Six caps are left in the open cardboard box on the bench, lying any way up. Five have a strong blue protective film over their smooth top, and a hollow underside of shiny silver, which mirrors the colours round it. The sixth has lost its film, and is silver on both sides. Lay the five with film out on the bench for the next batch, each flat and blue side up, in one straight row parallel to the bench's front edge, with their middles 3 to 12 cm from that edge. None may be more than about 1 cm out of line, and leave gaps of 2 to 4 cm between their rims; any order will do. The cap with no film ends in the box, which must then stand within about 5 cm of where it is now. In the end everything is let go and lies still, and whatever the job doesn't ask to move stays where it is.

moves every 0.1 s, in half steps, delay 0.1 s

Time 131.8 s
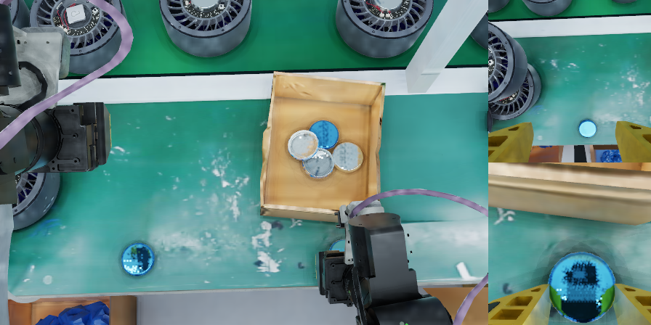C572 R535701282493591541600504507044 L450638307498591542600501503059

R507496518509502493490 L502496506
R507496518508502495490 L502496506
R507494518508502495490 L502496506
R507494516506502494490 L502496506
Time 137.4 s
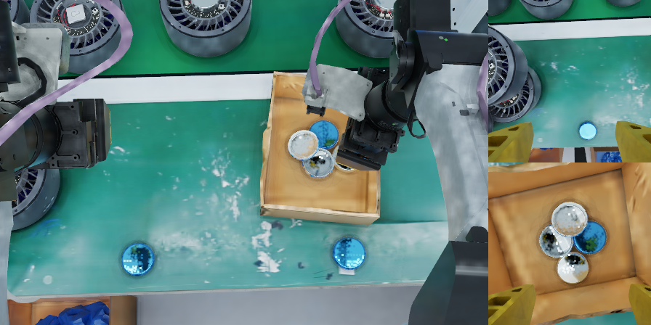C572 R535678324474596510524497597069 L450638308498591543600501503059

R488502503490460497500
R490504493490474499500
R493502491492484499500
R493504489492490499500
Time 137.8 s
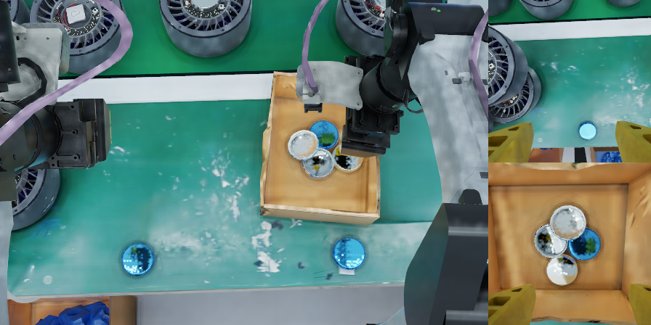C572 R534678327474596504507497600069 L450638308498591543600501503059

R493504491492492499500
R493504491492492499500
R492504493494494500500
R492504493494494500500
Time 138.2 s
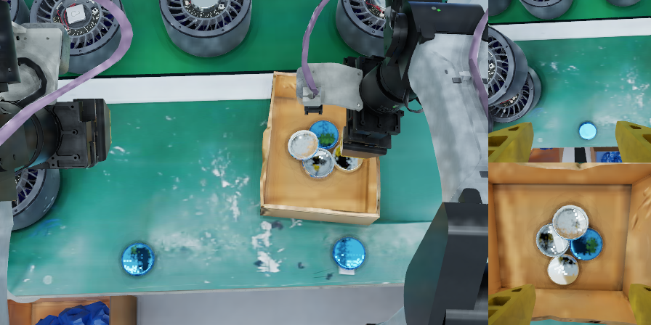C572 R534678327474597504506498600069 L450638308498591543600501503059

R492504493494494500500
R492504493494494500500
R492504493494494500500
R492504493494494500500
R492504493494496500500
R494504496494496500500
R496502498
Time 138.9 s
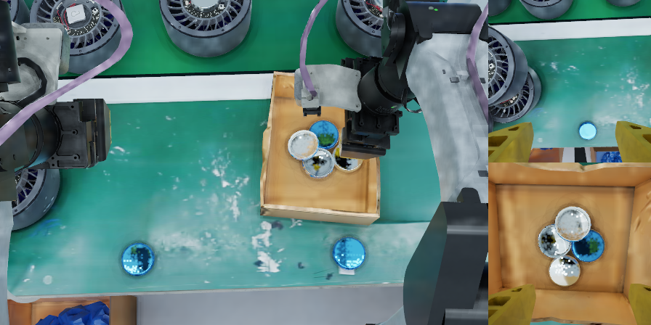C572 R533678326474597502504499600069 L450638308498591543600501503059

hold
hold
hold
hold
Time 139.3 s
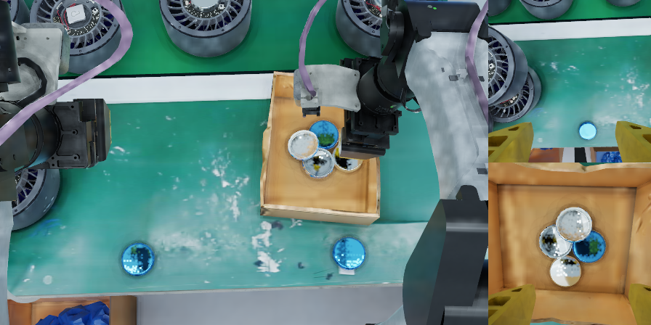C572 R533678326474597502504499600069 L450638308498591543600501503059

hold
hold
hold
hold
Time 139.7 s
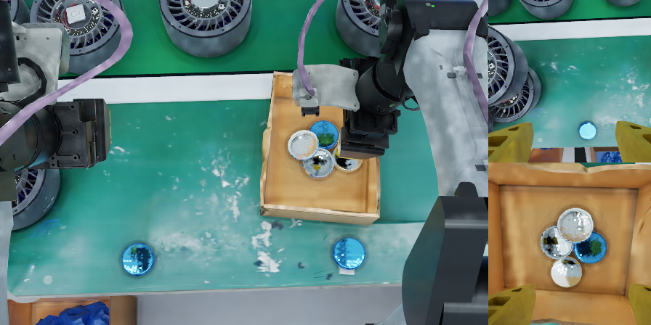C572 R532678326474597500503500600069 L450638308498590543600501503059

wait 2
R480518501492496497500
R460536499484494495500
R446564498478492493500
R446580496477494490500
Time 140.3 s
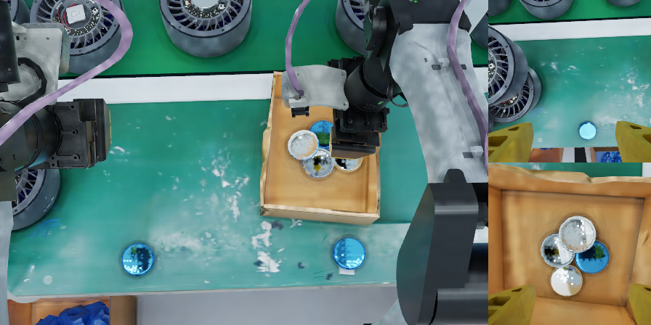C572 R528682326475597495499505600069 L450638308498590543600501503059

R470582498485500491500
R492578505494504494500
R506566506502508496500
R508560505504506496500
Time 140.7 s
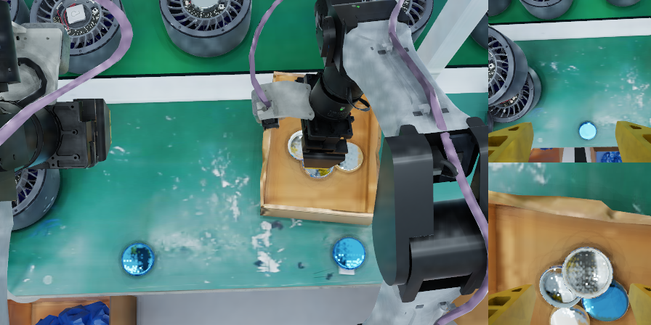C572 R522694325478596484495515599069 L450638308498590543600501503059

R508546505504506498500
R508536507504506498500
R508524505502506498500
R506516502
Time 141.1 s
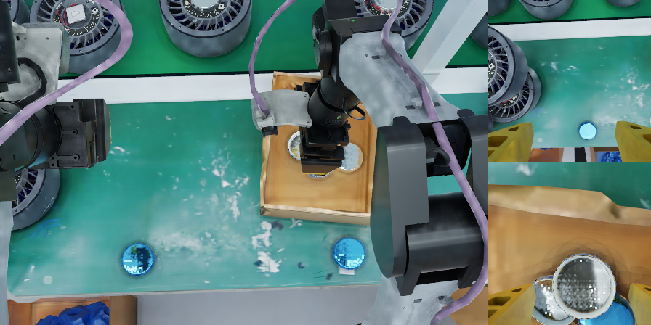C572 R522699325479597485495514599069 L450638308498590543600501503059

R508514499
R508512497
R508510497
R508510497
R508510497
R508510497
R508510497
R508510497
R506510494
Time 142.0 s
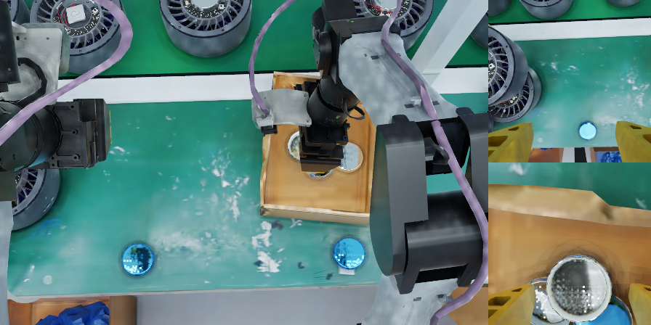C572 R522700326479597486496513599069 L450638308498590543600501503059

R504508494
R504504498
hold
hold
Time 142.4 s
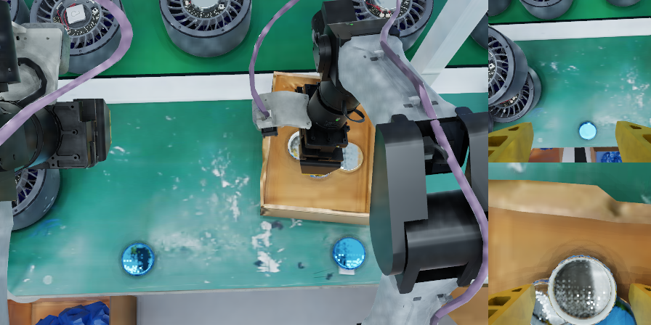C572 R522701325479597486497514599069 L450638308498590543600501503059

hold
R502502500 L504504500500498494511
R504502500 L510506503499494488511
R502502500500500500463 L520512505495490480506
R502504498500500500463 L528518506494486472500
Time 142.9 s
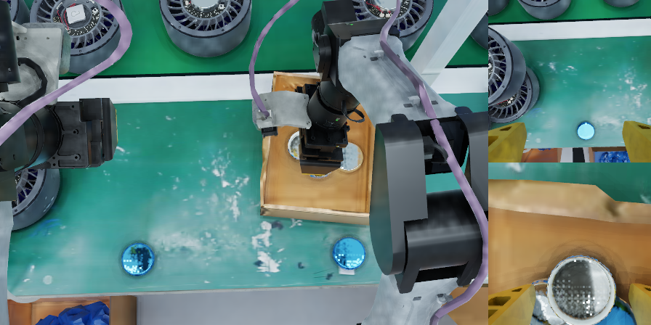C572 R522701326479597486497514599061 L451638308500590543600498503070

R502502498500500500480 L532522508492482465500
R502500498500500500488 L536524506491482461500
R502500498500500500488 L538526507489480461500
R502502498500500500488 L538528507487480459500
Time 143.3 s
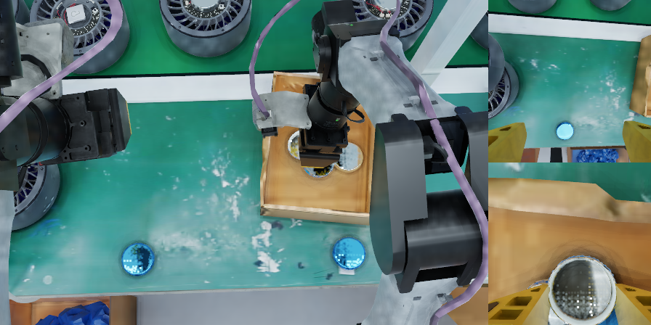C572 R522701326479597486497514599045 L455639309510591541598485510070

R502490498 L538528507487480459500
R502478498 L538526507487480459500
R502432498 L536524506487480461500
R502388498 L534522506485478461500
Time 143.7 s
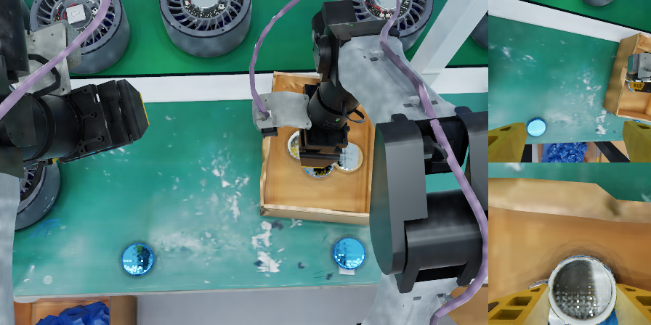C572 R522701325479597485497514599045 L460642310523590537593469520070

R498350506504508502490 L534520504485478461500
R494332506508516507490 L534520504483478461500
R486374505509536511490 L532520502483480461500
R476422506509554517490 L532518504481480461500
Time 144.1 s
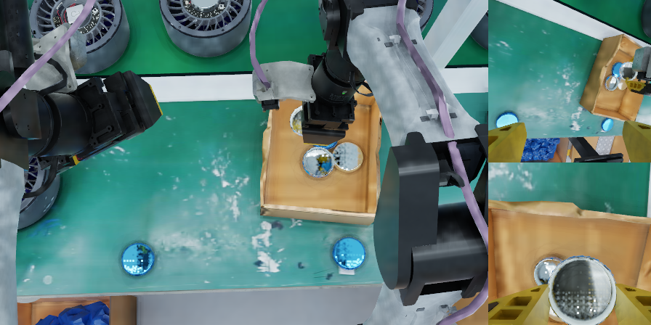C572 R522683330478597491501509600045 L465643311534587535584455530070

R467466512508566525490 L530516502481480461500
R460484525514572529490 L530514502479480460500
R455482541520574535490 L530514500479480460500
R452470555526574538490 L530514500477480460500
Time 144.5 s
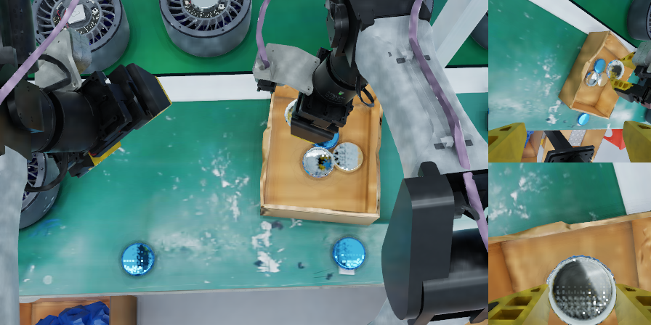C572 R519681329471596500530510595045 L469644312545583532573445541070

R450458561527572544490 L530512500477480460500
R448454561527570548490 L528510500474480462500
R448448557524568554490 L528508500474480462500
R446442555522564556490 L526508498474480462500
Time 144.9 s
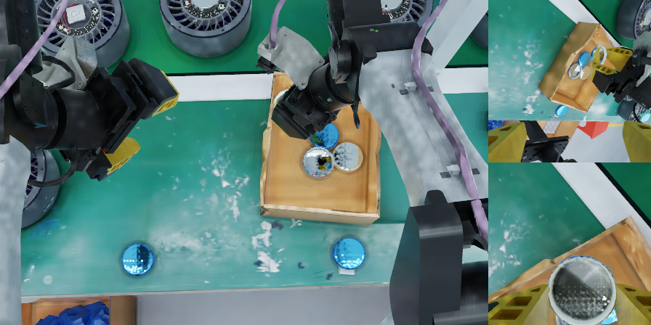C572 R515682333461590518561511578045 L473645312555578529560439552070

R445432550522560562490 L526508498472480462500
R445424546520558565490 L524508498472482462500
R443418538517554569490 L524506500471482460500
R444410534517550571490 L524506498471482460500
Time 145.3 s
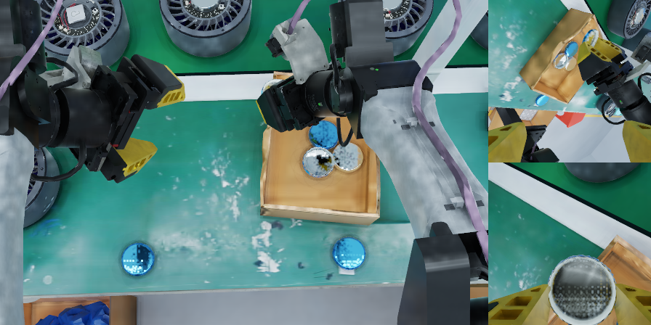C572 R510680336450579534579526555045 L477645313564572526546437562070

R446404524515544575490 L524502496470482462500
R449400519515538577490 L524500496470484462500
R451394509513534581490 L522498497468484462500
R450388503511528581490 L520500497467484460500
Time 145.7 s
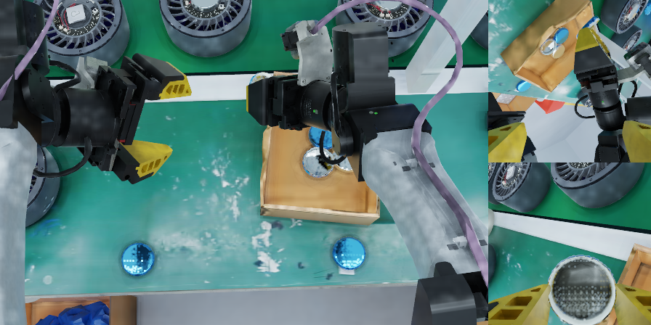C572 R505676336439563548579552532045 L480645313573565524532438572070

R453384491509522583490 L518500495466484462500
R455378481508516585490 L518498495466486462500
R460378467504510586490 L518496495466486462500
R461376455504506586490 L518496497465486460500
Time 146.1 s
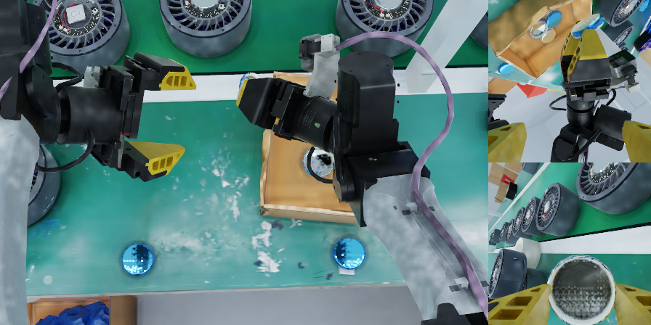C572 R500669332429543556560579515045 L483644314580556522518443580070

R464376443502498584490 L520498497465486460500
R468376432501492580490 L524498498465486460500
R474382434503488572490 L532502500470488468500
R478390436506486563490 L540506503476492474500
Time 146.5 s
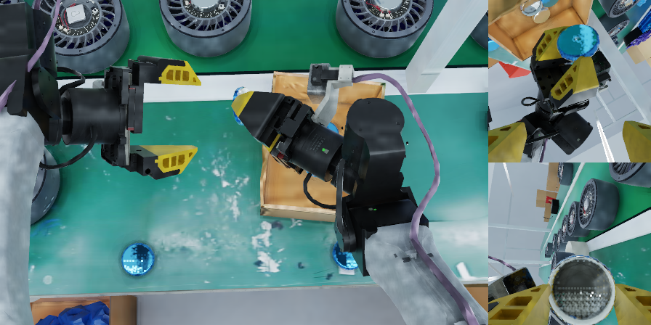C572 R497662323420520556527596503045 L485644314586547520505452588070

R481404451511486549490 L540506503483494481500
R485416461514488537490 L536502502491496485500
R490426473518492523490 L524496500495496488500
R491436479521494515490 L516494499497498490500
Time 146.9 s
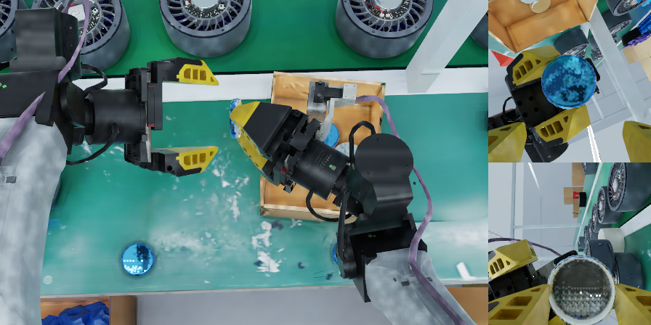C572 R495655317416506553505600496045 L490647316588543519500459591070

R493444486523494510490 L510494495495498492500
R493452487522496505490 L507496492495500492500
R493458487522496505490 L507498488495500492500
R495460488522496503490 L505498486495500492500
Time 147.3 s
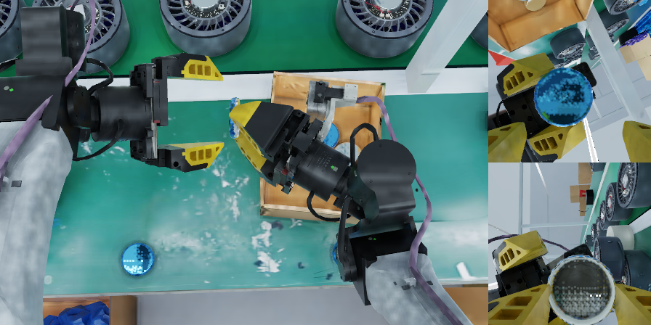C572 R495653316415502553501600497045 L491646317588542520499459591070

R495460490522496503490 L505498486495500492500
R495460490522496503490 L505496486494500494500
R495462490522496503490 L505496486494502494500
R495462490520496503490 L505496484494502494500
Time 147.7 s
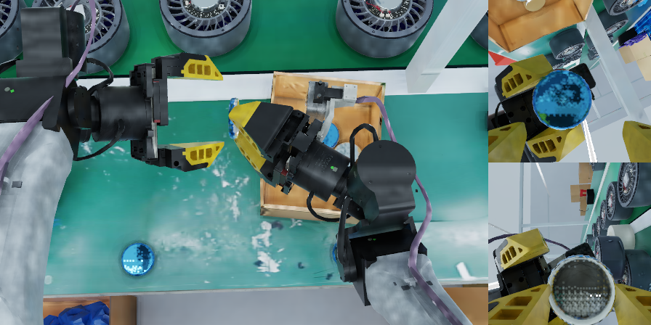C572 R495653316415502553501600497045 L491646317588542521498459591070

R495462490520496503490 L505496484494502494500
R495462490520498503490 L505496486496502494500
R495464490520498503490 L505496486496502494500
R495464490520498501490 L505496486496502494500
R497464490520498501490 L505496486494502494500
R497462490520498501490 L505496486494502494500
R497464492520498501490 L505496486494502494500
R497464492520498501490 L505496486496502494500
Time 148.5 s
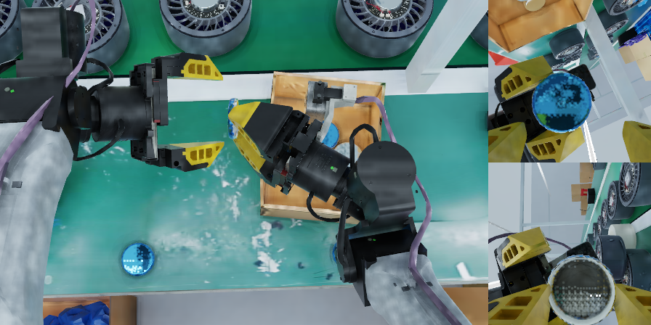C572 R494652316415502552500600497045 L491646317588542521498459591070

R497466492520498501490 L505496486496502494500
R497466492520498501490 L505496486496502494500
R497466492520498501490 L505498488496502494500
R497466492520498501490 L505498488496502494500
R497466492520498501490 L505498488496502494500
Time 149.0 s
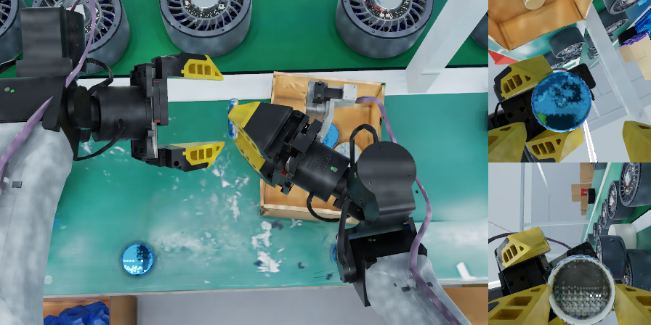C572 R494652316415502552500600498045 L492646317589542521498459591070

R497466492520498501490 L503498488496500494500
R496472494516498501490 L503498488496500496500
R498482496510498501490 L503500488496500496500
R498490498506498500490 L503500488496500496500
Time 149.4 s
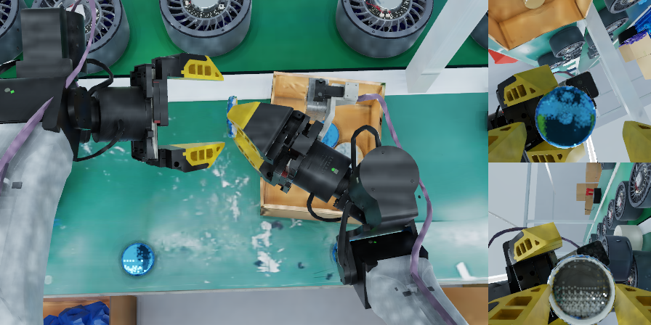C572 R494649315415498552500600503045 L492646317589541520498459591070

R498492498 L503500488494502496500
R498492500 L503500488494502496500
R498492500 L503500488496500496500
R498494500 L503500490
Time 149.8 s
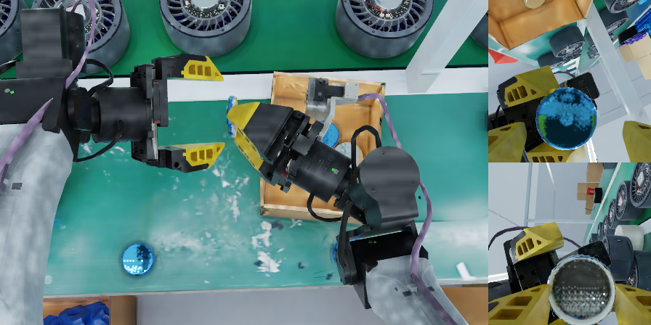C572 R494649315414497552500600504045 L492646317589541520498459591070

R498494500 L503500490
R500494500 L503500490496502496500
R500494500 L503500490496502496500
R498494500 L507500490496502496500
R500494500 L511502493
R500494500 L514504493
R500494500 L514508495496500496500
R500494500 L512508495496498496500
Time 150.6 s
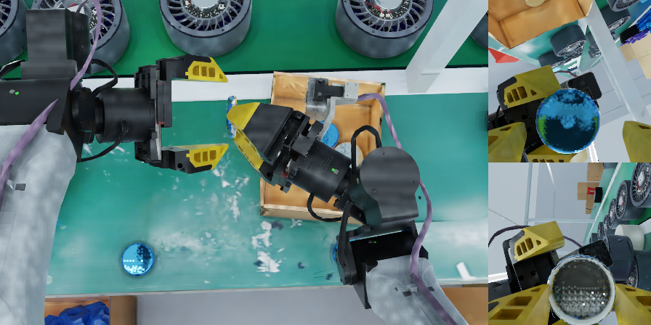C572 R494649315414497551500600504045 L493646316589541519499459591070

R500494500 L508504495
R500494500 L504500496
R500496500 L502500496
R500496502 L500502494496500498462
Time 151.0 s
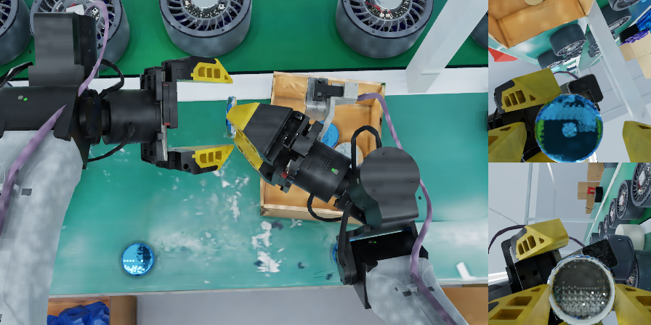C572 R494648315414497551500600505045 L494647316589540520498460591070

L500504494496500498462
L501504492496500498479
L500500496498500498488
L500502496498500498488
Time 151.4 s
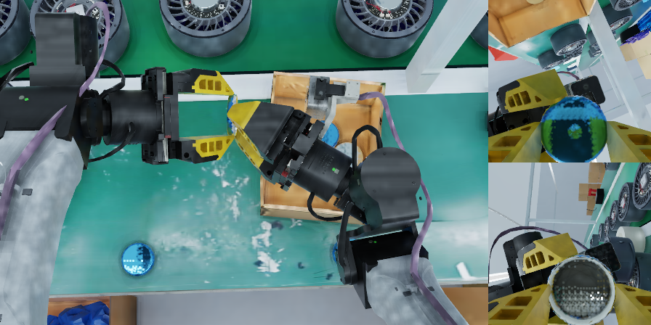C572 R494648315415496552499600506045 L494647316589540519498461592045

L500502496498500498488
R498500498500498500528 L498502496
R498500498500498500528 L498502496
R498500500500500500520
L500502496
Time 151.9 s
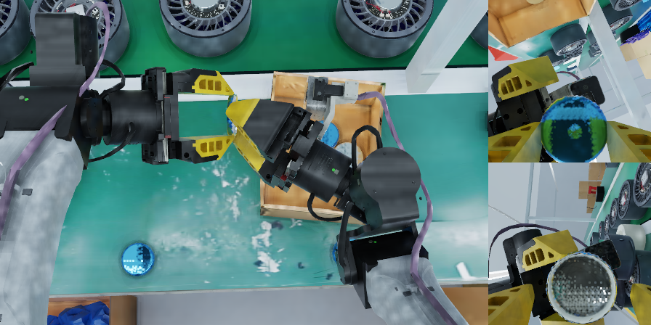C572 R494648314414496550499600506071 L494647316589540519498461592045

R526502508500504498489 L489510489500502504490
R549504511498504498488 L477520482501506510490
R557522552497518480493 L491550457506516530490
R548540587495528462500 L506578438509522549490
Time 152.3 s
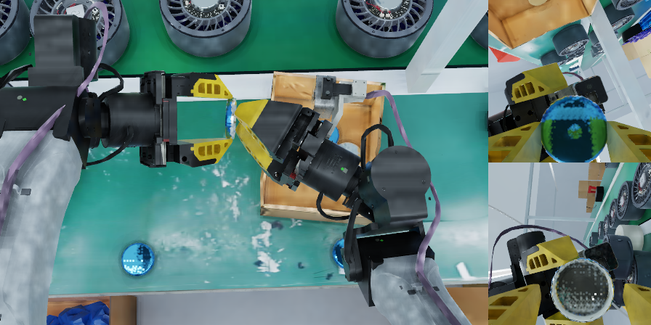C572 R498648316415497552501600507061 L494648315589542518501459591045

R537558605492532443500 L517600425512528563490
R541582609484538433500 L520610413513532569490
R548604589479534424500 L499606424517530571490
R553616572475530420500 L482602433523530574490
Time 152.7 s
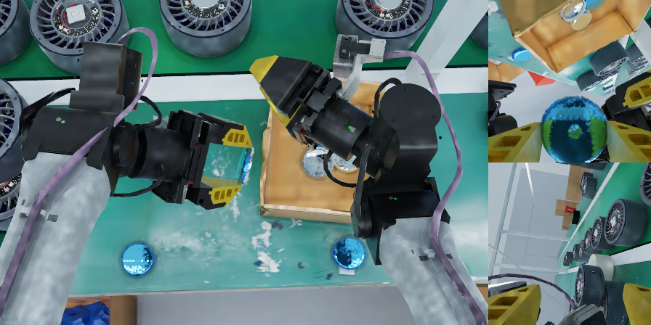C572 R503650331423514562524597508060 L499660303577563507526457586045

R555614548472520416500 L470596442527530574490
R556610530472514414500 L464592445529532572490
R557602510470504414500 L453584453531532570490
R559598494468498414500 L444578462535532571490
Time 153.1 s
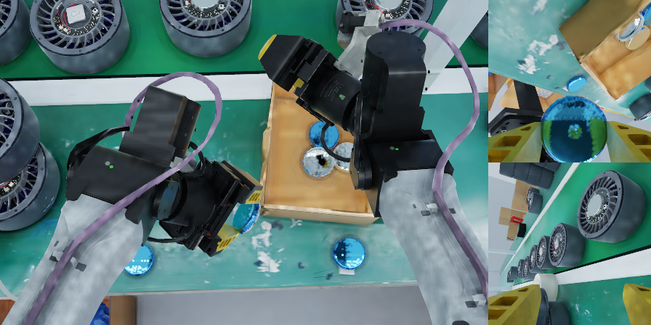C572 R509661341440544567558581498060 L498673291554584503555462574045

R561592480464490415500 L438568472538532569490
R564584470462486415500 L435560478540534569490
R565574458459478419500 L431552485542534567490
R566564446457474421500 L430544491544534565490
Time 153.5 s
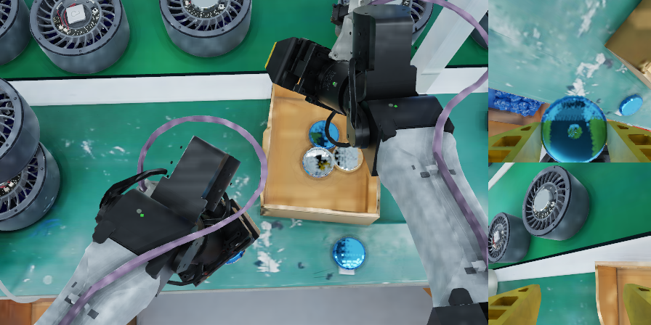C572 R516670342459570559584554494060 L493683283529595509579471555045

R564554438455470425500 L428534499546534563490
R565548430455468427500 L429528505548534561490
R559542432456470435500 L433520512544530555490
R555536433458472443500 L439516514541524551490
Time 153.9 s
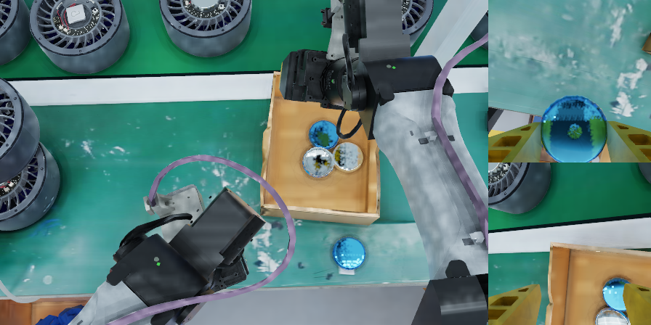C572 R523674339478587543597524503060 L486689279507597524594485532045

R546530443465480456500 L451508519533516540490
R537524452472486466500 L459504517526510532490
R529518462478492474500 L467500518518504523490
R520514471483496483500 L473498514513502517490
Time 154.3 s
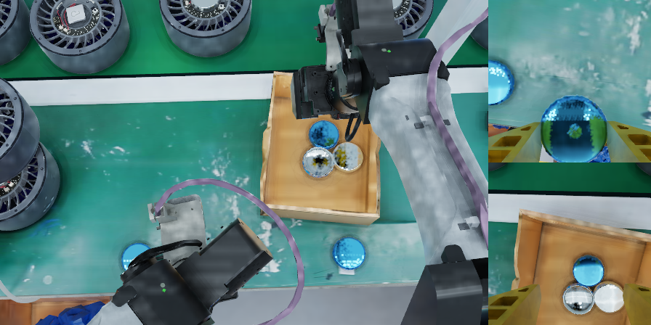C572 R528677334490594531599506512060 L482691279496593536598496521045

R516510477487500487500 L479500511511502513490
R513510479487502489500 L481500509509500511490
R511510479489502491500 L482502507507500511490
R511510481489502491500 L482502507507500511490
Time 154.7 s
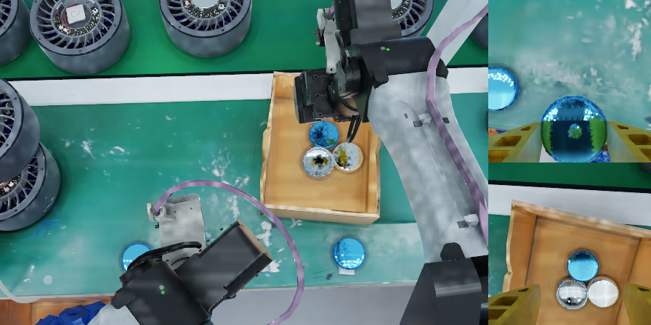C572 R529677333492595530599504514060 L481690280495592538598497520045

R509508481489502491500 L482502507507500511490
R509510481489502491500 L482502507507500511490
R509510481488502493500 L482502507505500510490
R511508483488502493500 L482502505505500510490
R511508483488502493500 L484502505505500510490
R511508483488504493500 L484502505505500510490
R511510483488504493500 L482502507505500510490
R511510481488504493500 L482502507505500510490
R511510483488504493500 L484502505505500510490
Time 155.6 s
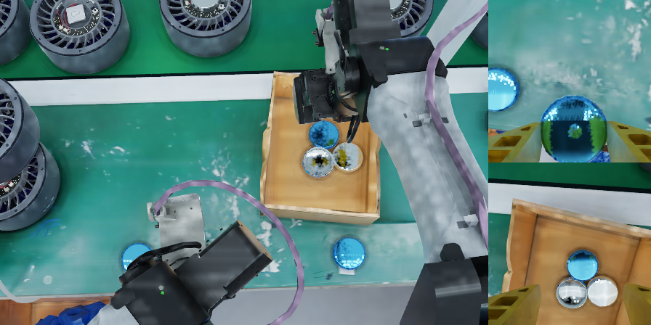C572 R529677333493595530599503514060 L481690280495592538598497520045

R511510481488504493500 L484502505505500510490
R511510481488504493500 L484502505505498510490
R511510483488504493500 L482502505505498510490
R511510481488504493500 L482502505505498510490
R511510481488504493500 L484502507505498510490
R511510481488504493500 L484502507505498510490
R511510481488504493500 L484502507505498510490
R511510483488504493500 L482502507505498510490
R511510485490504493500 L482502507505498510490
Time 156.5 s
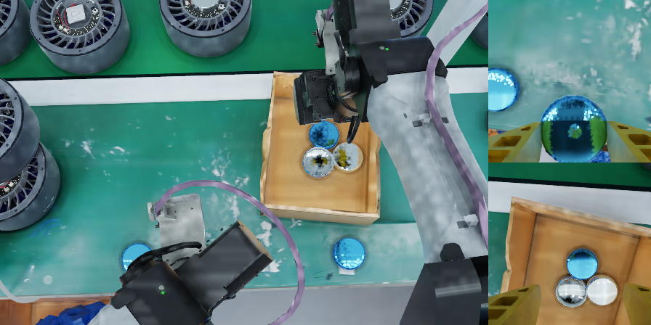C572 R529677332493596528599503514060 L481690280494592539598498520045

R507506488492502495500 L484502505505498508490
R505502492496502496500 L486504503505500508490
R504502494 L486504503503500508490
R504502494 L486504503503500508490
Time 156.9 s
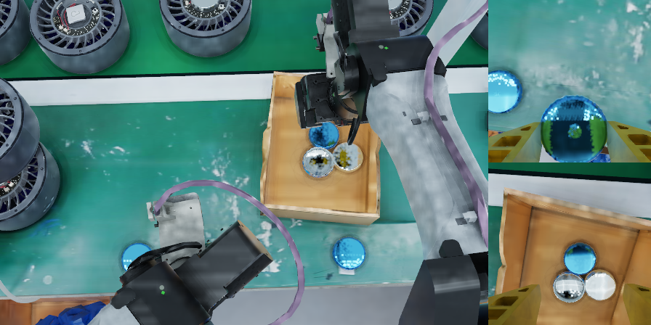C572 R529678331495596526599502514060 L480690280493592539598499520045

R504502494 L488502503504500506490
R502502494 L488502503504500506490
R503528490496508498500 L488514503504500506490
R503554486496516498500 L488524505504500506490
R503592484496518498500 L487544507504500506490
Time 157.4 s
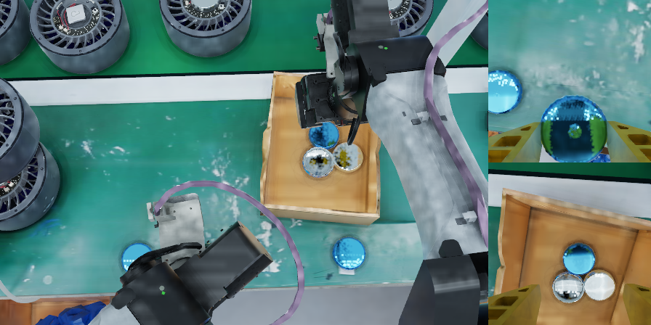C572 R530679331495596526599501513060 L480691280493592539598499520045

R503618486498518498500 L489556509504500506490
R502612496502514498500 L493556512504500506490
R501594508506510500500 L495548516506498502490
R501558516510506501500 L499530518508498501490
